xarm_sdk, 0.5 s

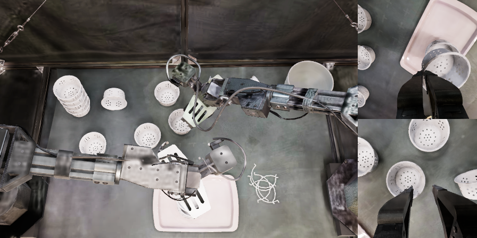R 238 -18 78, 22 34 -92, 78 -62 -4, 26. L 14 7 151, 18 -8 -98, -86 -49 -12, 1. Camera -172 11 955, 40 1 -92, 0 -100 -1
right.set_servo_cartesian([237.6, -18.4, 77.5, -177.7, -23.7, 50.7])
right.set_gripper_position(343)
left.set_servo_cartesian([14.2, 7.4, 150.9, -173.1, -9.3, -61.2])
left.set_gripper_position(13)

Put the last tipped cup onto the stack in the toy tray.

right.set_servo_cartesian([237.6, -18.4, 77.5, -177.7, -23.7, 50.6])
right.set_gripper_position(372)
left.set_servo_cartesian([11.5, 5.0, 133.4, -172.9, -9.0, -61.3])
left.set_gripper_position(0)
